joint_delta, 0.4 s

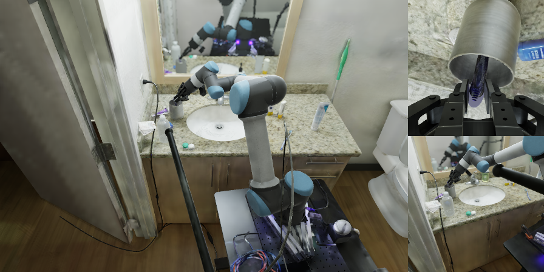R joints -168 -55 81 -138 -50 105, 680 442 139, 14 68 -71, -98 -1 -20, 17. Camera -574 487 1015, 72 -12 -69, -16 -99 1

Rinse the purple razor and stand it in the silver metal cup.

R500502504495500500483
